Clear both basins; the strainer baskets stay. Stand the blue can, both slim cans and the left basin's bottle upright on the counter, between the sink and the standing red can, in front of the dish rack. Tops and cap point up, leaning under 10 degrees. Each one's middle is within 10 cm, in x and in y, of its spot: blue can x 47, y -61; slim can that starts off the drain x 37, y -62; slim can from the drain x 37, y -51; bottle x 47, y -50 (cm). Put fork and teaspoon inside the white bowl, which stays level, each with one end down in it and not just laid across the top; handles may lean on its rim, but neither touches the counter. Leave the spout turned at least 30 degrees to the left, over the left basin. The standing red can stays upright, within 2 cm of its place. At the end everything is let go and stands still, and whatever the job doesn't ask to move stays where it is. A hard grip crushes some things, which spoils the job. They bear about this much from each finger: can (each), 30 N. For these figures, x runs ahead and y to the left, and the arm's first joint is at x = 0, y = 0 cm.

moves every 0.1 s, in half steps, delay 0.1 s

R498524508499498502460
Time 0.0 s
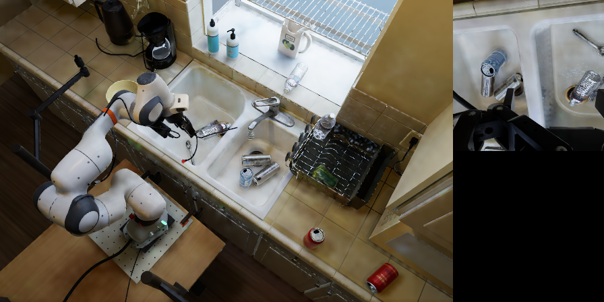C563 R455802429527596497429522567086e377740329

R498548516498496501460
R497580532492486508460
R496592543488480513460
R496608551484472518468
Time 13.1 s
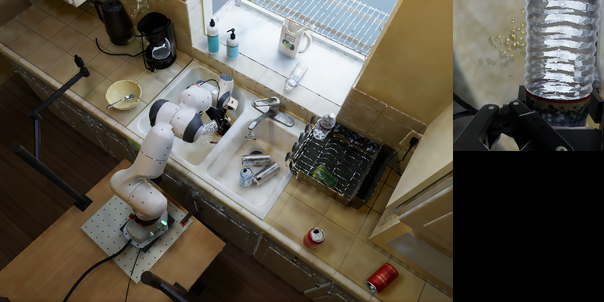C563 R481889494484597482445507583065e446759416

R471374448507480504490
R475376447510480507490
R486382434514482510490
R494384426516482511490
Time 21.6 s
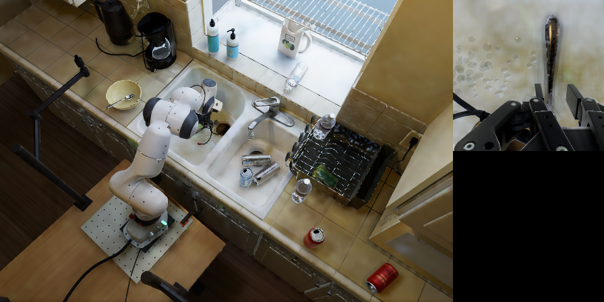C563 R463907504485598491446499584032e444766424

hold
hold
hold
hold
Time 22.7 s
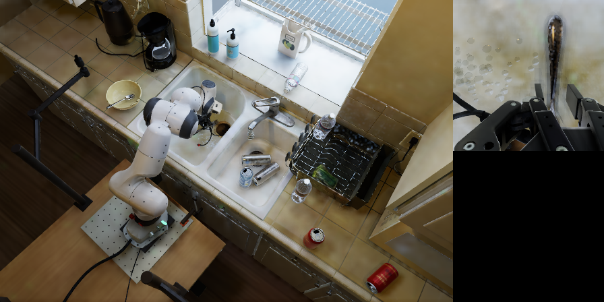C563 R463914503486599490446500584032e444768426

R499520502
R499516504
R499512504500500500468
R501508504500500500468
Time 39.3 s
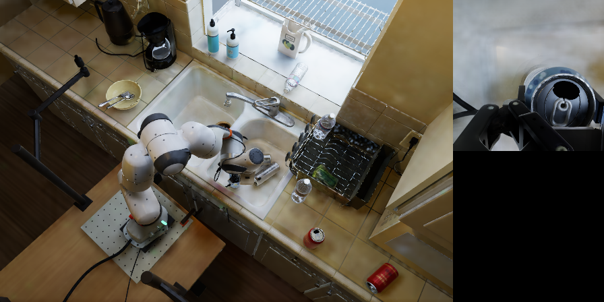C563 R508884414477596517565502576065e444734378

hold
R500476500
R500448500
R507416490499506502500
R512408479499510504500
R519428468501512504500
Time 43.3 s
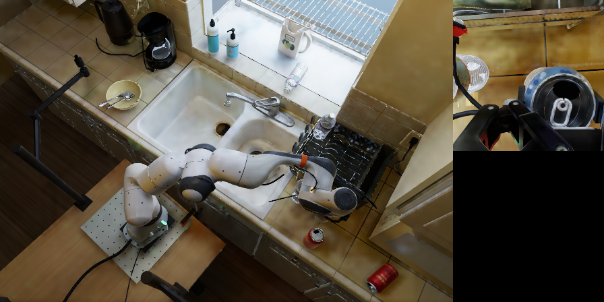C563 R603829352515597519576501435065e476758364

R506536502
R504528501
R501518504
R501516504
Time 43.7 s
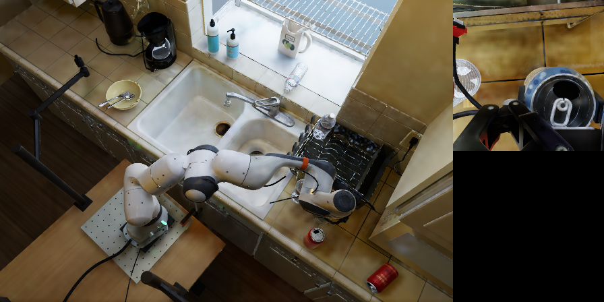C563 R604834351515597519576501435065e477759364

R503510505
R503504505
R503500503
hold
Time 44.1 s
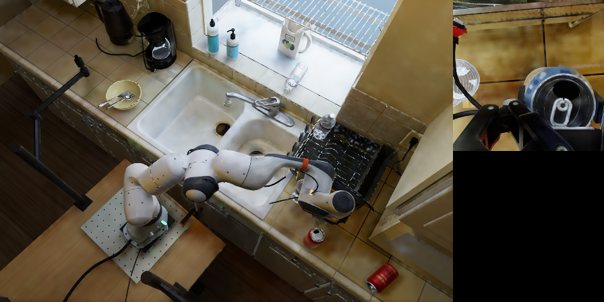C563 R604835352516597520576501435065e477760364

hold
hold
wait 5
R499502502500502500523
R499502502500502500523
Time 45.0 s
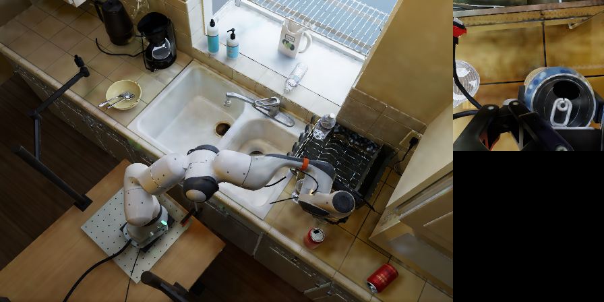C563 R604835352516597520576501435068e477760364

R500500500500502500520
R498500499500500500510
R495474495
R490450491
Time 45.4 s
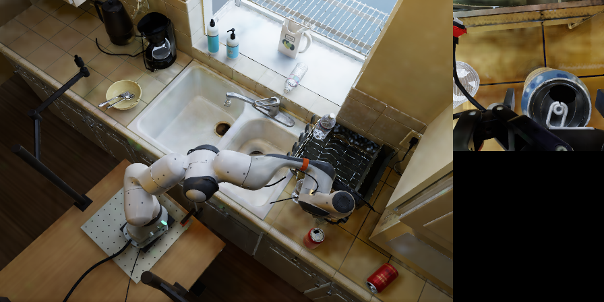C563 R604834352516597520576500435088e476759364

R482424484
R478422481502500501500
R473446486508498494500
R466470488516496488500
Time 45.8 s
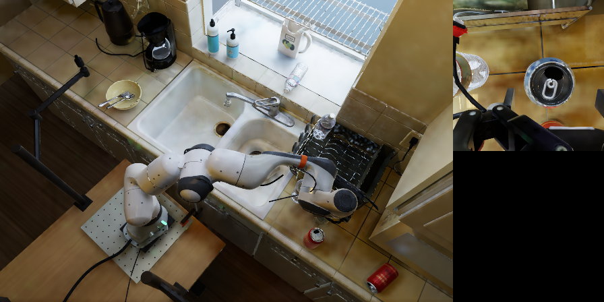C563 R599818348519595524577501436088e469750362

R445502497525494478500
R429516501531492471500
R414532519529498464492
R445522520515502477492
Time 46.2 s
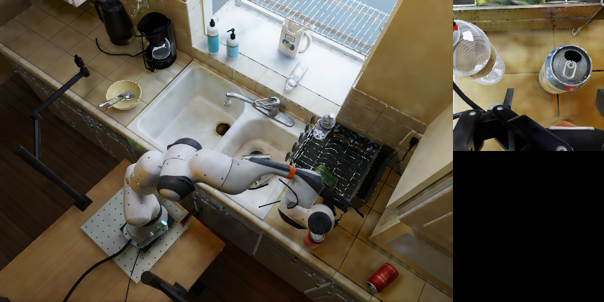C563 R588820349534584542579498439085e457740360

R439528533513504477495
R428538555514506473500
R399562563513514468500
R402560582502516478500
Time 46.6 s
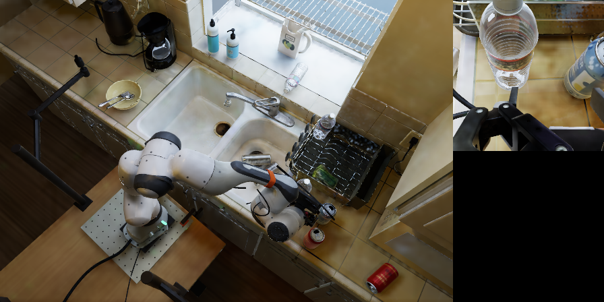C563 R572829358551572546574490434080e441731360

R421548590497516482500
R422544592493516490500
R416542591490518493500
R421540594488514499500
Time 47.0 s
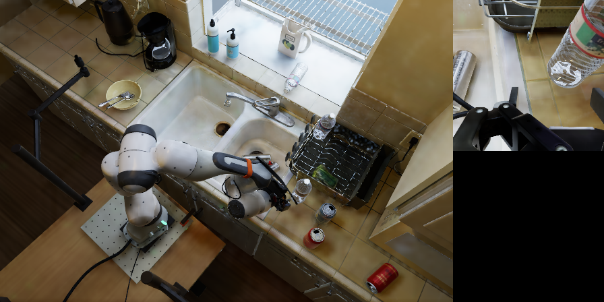C563 R552840380562570535564480425080e428727364

R427544596486512504500
R439558591488510511500
R445570591489510516500
R462588585490510522500
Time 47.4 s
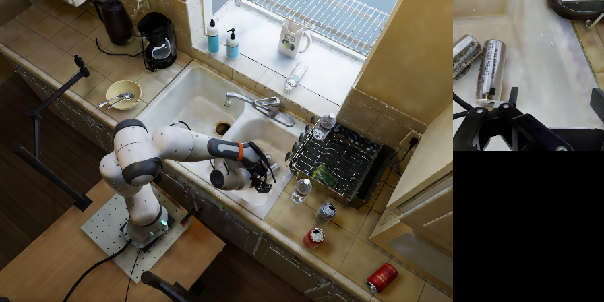C563 R538854399557578524560481422080e433729372

R472594577489510526500
R489596568491508524500
R495596561492508523500
R511578536494508515500
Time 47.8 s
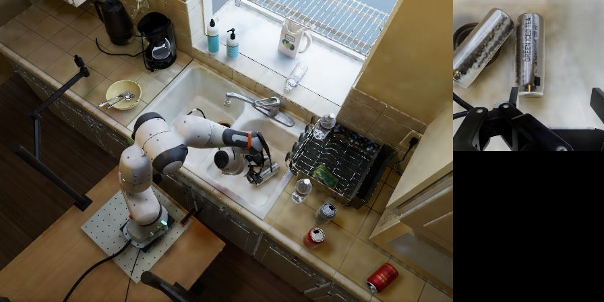C563 R534872412545588517559485420080e446736382

R518564524495506509500
R521542514
R518534509
R513516506
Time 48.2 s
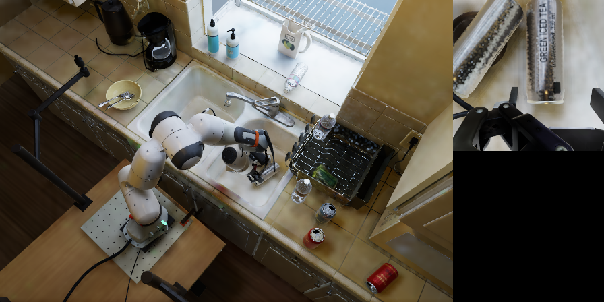C563 R537883415541590514557486419080e455744388

R506504502
R502496501
hold
hold
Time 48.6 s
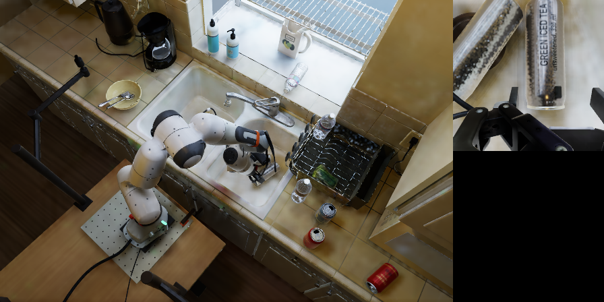C563 R538884416542590514557486419080e456745390

hold
hold
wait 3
R509518507
R517536513
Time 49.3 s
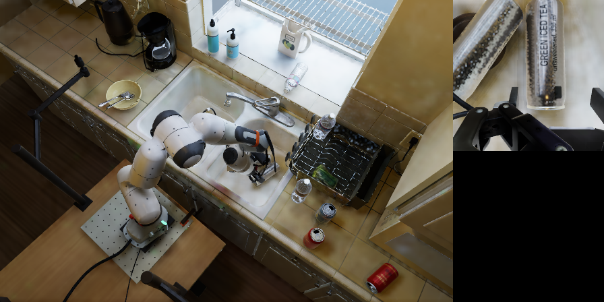C563 R539886416542590514557486419080e458747392

R527560516
R532566513
R529552508
R523538507
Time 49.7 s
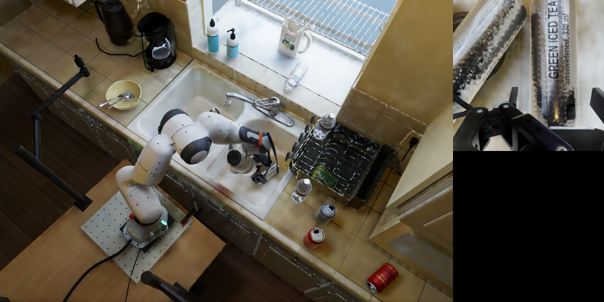C563 R544897419541590514557486419080e462754398

R517526505
R513524504
R508516502500500500477
R504506501500500500477
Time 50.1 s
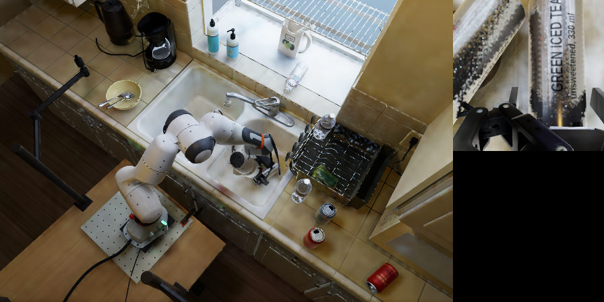C563 R546901419541590514557486419077e464758400

R502500501500500500480
R502500501500500500490
hold
hold
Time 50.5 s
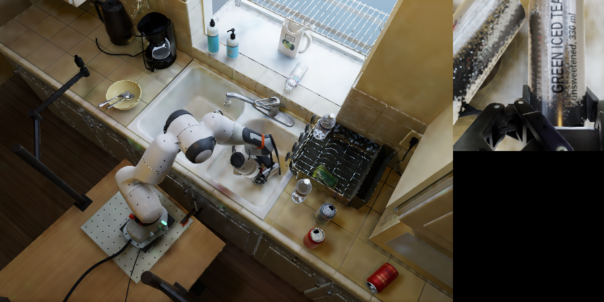C563 R546901419542590514557486419057e464757399

hold
R500476500
R500450500
R496418493496494499500
R486410484490486497500
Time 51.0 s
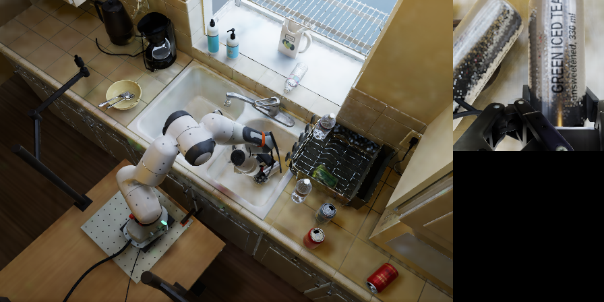C563 R546889418542590513560483422057e462752393

R479428479487482496500
R476448481485480496500
R482480489492488498500
R493496496
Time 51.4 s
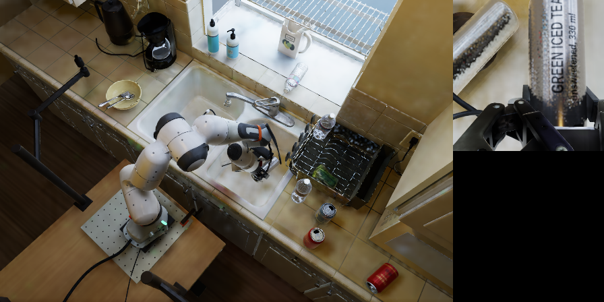C563 R543880416543590510567476430057e458745387

hold
hold
hold
hold
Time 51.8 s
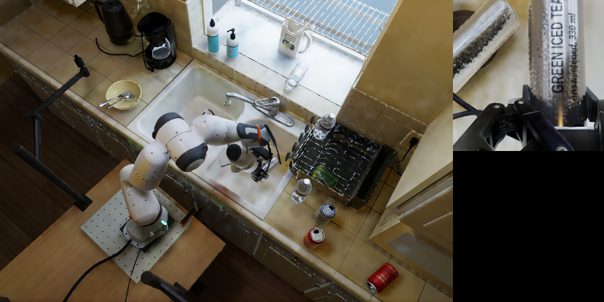C563 R543880415543590510568475431057e456744386

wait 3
R494482490492492498500
R488466482487482496500
R479440465477472492500
R477428450472464490500
R475418435468458489500
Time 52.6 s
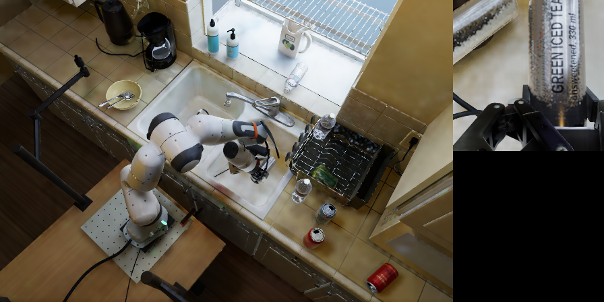C563 R539868407547588504579460455057e449738381

R482412422466452486500
R498406410465454484500
R504408414467456484500
R517408424465458484500
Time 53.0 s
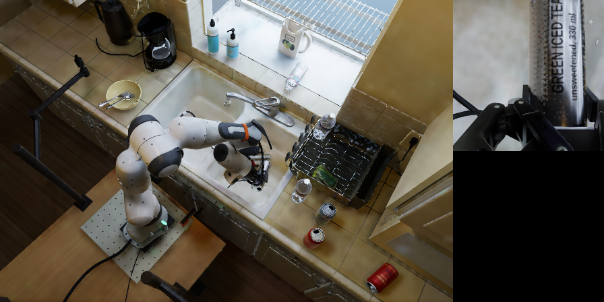C563 R539850392555583500583445491057e437730374

R529406421465460484500
R538412424465464486500
R543420427464464488500
R554434420459464491500
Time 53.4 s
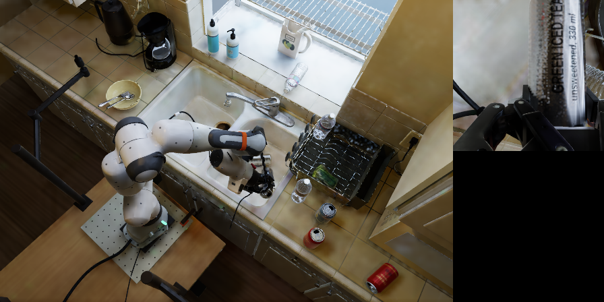C563 R547832375565576495573439531057e428727370

R554446418458466494500
R560462419454462495500
R568470420452456495500
R563484433457454492500
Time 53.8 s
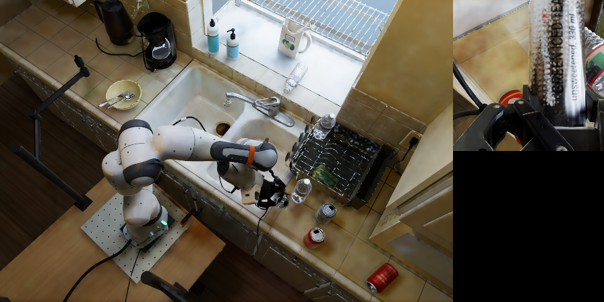C563 R560822358571570490555454570057e430727367

R555488445461454491500
R550492462463448485500
R549496472466446482500
R554490472462440473500
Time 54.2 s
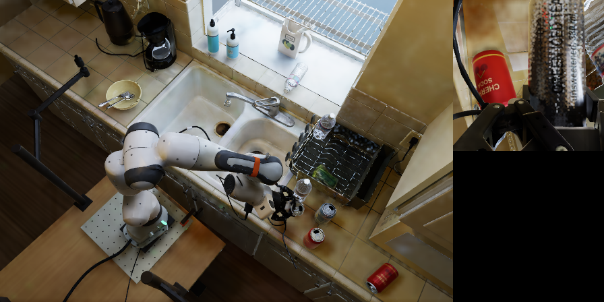C563 R572820349581559503513478597057e433728364

R552488477464442467500
R535504500473454472500
R527510501480466476500
R515526498488482484500
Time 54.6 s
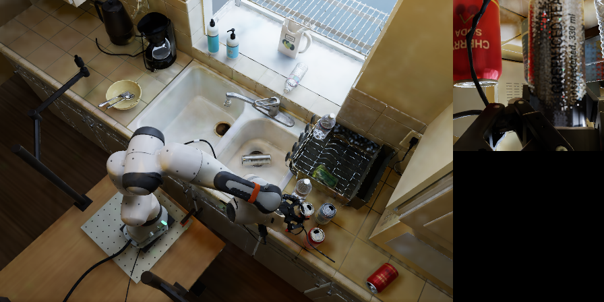C563 R579820348587545519480496598057e435729361

R509538498494492492500
R504536501
R504526499
R502514494
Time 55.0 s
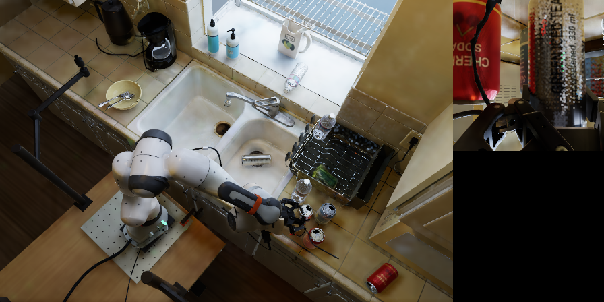C563 R580828348588543521476499597057e439730360

R501512496
R501506496
hold
hold
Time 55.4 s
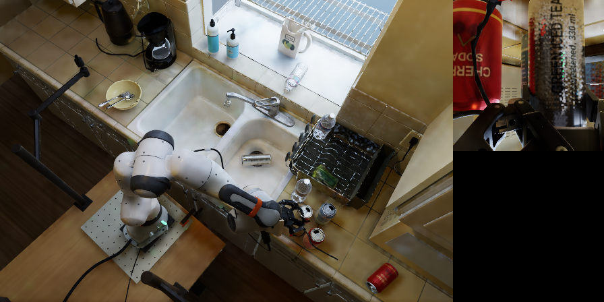C563 R580829348588543521477499597057e441731360

hold
R501500498498502499515
R501502498498502499515
R500500500500500500513
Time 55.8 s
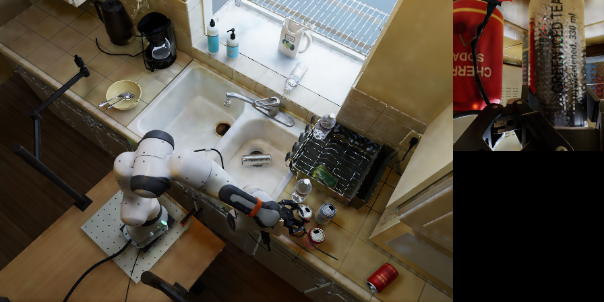C563 R580830347588543520477500597070e440731360

hold
R476486495
R453476489
R431466487
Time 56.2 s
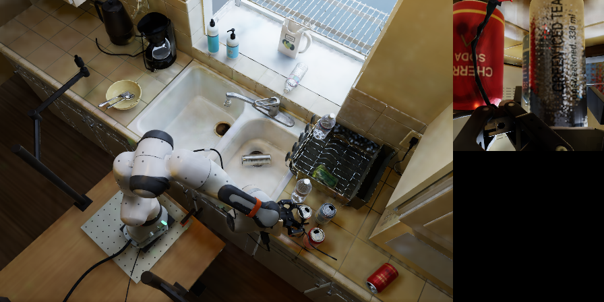C563 R575827346588543520477500597072e434729360

R427466488
R440484508502498507500
R451496526505496512500
R462516562506494523500
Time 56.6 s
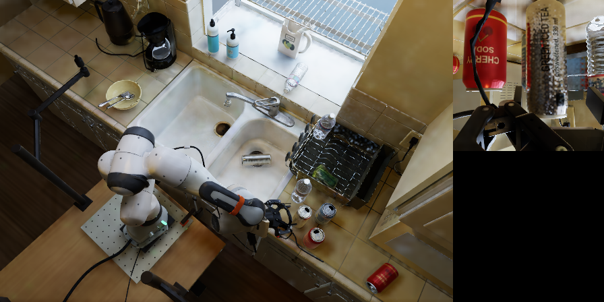C563 R563824349585548523476496597072e424726361

R463526581506492529500
R462536606507492535508
R459540615508494538508
R456546619506496537506
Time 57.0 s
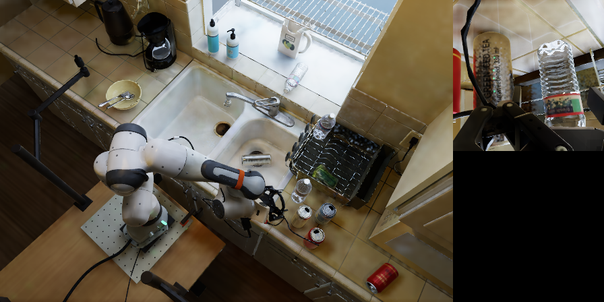C563 R556831368572563530473486595080e422726364

R457544617505498535500
R460548613503500532500
R462556614503500532500
R465562609500500531500
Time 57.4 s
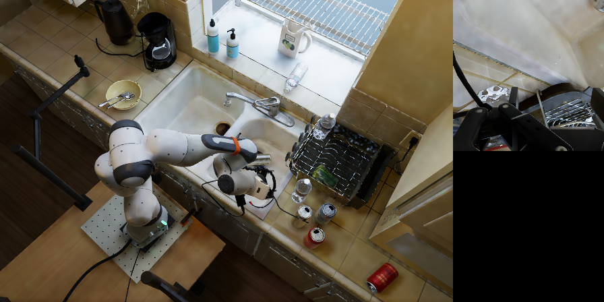C563 R546843397551579534477475594080e425726368

R469566601498502531500
R466570598498504531500
R462572599498504529500
R465572596498504531500
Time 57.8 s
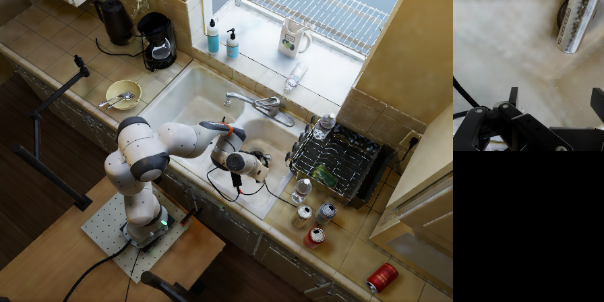C563 R538858419533589532485471595080e435730374

R467572595496504530500
R488572578495502532500
R507570564495502534500
R519566543497502526500
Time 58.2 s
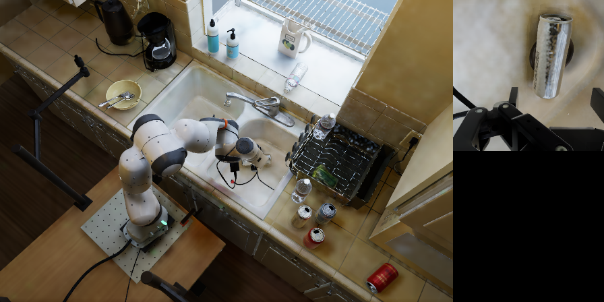C563 R534872433514595529493472596080e446735379

R520560533496500513500
R507550521
R506540514
R505518504
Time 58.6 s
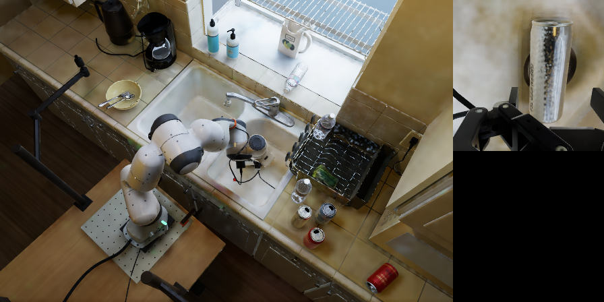C563 R537883438508596528494473596080e456742383

R502504501
R499496502
hold
hold
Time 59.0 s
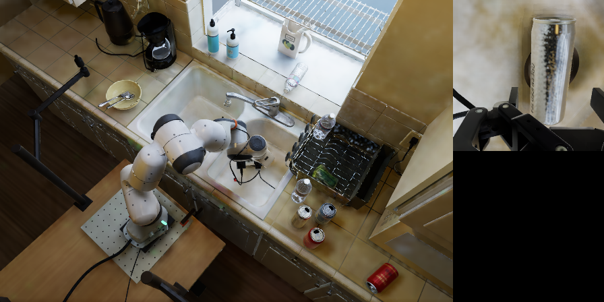C563 R537884439508596528494473596080e457743384

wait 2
R502518509
R503536518499500502500
R508558523
R511566522
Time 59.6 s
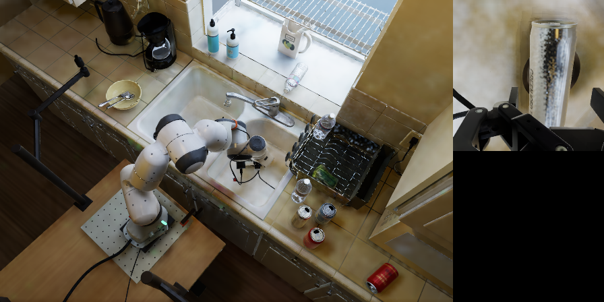C563 R537892442507596527495473596080e461748386

R510554517
R508542515
R507528512
R504524509
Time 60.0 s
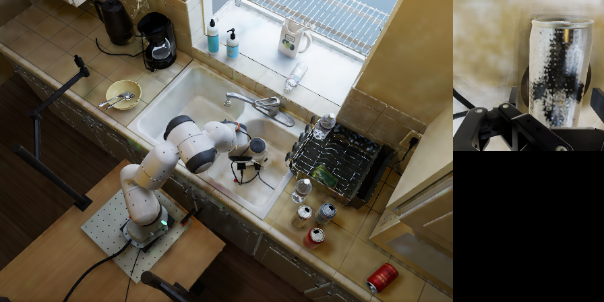C563 R538900444507596527495473596080e466753389

R503514505502500501476
R503504503502500501476
R504500501500500500480
R502500501500500500490
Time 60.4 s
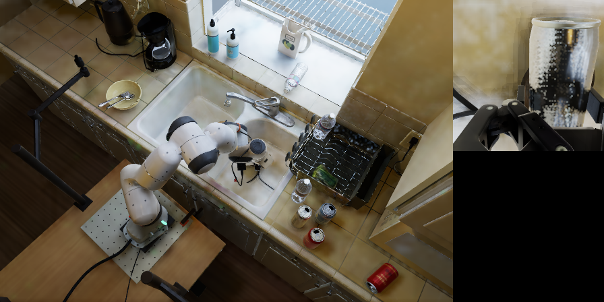C563 R538902444507596528495472596058e468755389

hold
hold
hold
hold
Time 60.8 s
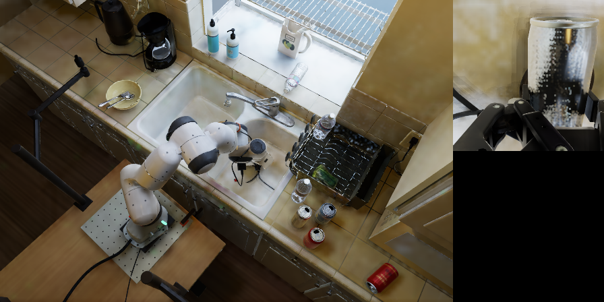C563 R538902445507596528495472596057e466754389

hold
R502474501
R502446501
R490414491501508504500
R478406481504516507500
R472426473506522510500
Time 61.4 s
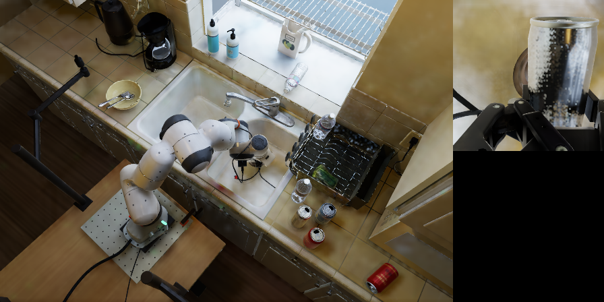C563 R538887443506596529501471596057e461747386

R475444472509524511500
R484476483505512505500
R493492496
R496502505
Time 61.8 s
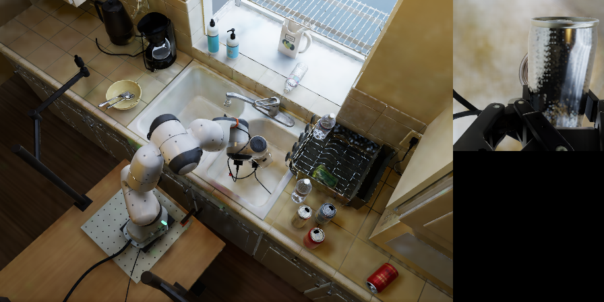C563 R535880440505595531512468594057e454741382

hold
hold
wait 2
R493484490505510505500
R487470480507518510500
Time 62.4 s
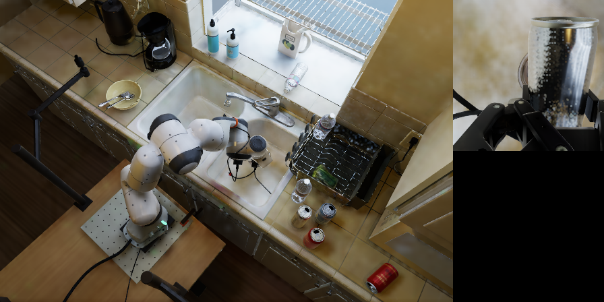C563 R535880439505595532516468593057e453739381

R480446461514528516500
R480436453519536520500
R484424437526540524500
R491416429532544528500
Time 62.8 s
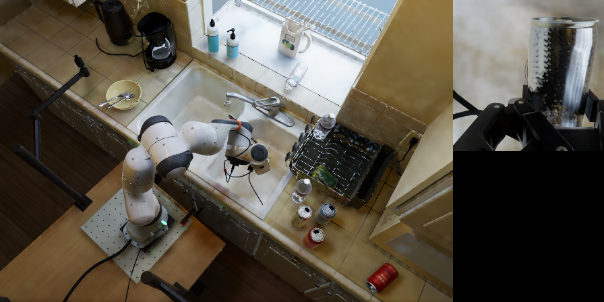C563 R531864427501589546549459577057e443733373

R498414425538544527500
R502418426541544524500
R509424426542544520500
R513422425543544518500
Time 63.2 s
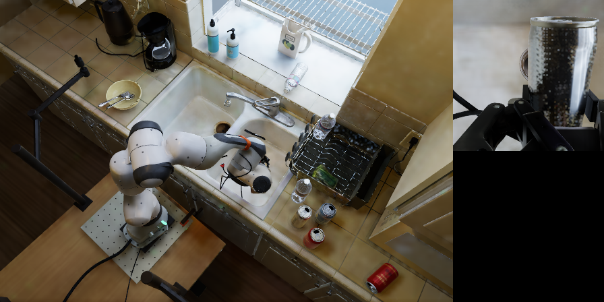C563 R533849412505574567576453546057e435729366

R517420426543544516500
R519422424544544514500
R524430422544546514500
R528436416544546513500
